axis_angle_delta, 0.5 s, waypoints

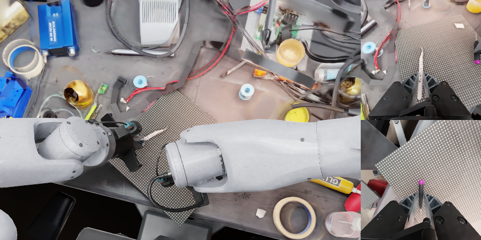R 206 -10 38, 0 0 -100, 86 50 0, 10. L 264 133 34, 36 -35 -87, -70 -71 0, 8. Camera 105 -6 875, 27 6 -96, 24 -97 0

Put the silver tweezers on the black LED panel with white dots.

right position: 0.0 0.0 -0.6; rotation: -0.16 0.14 -0.98 0.4; gripper: 0.0
left position: 0.0 0.0 -0.2; rotation: -0.82 0.20 0.54 0.1; gripper: 0.0
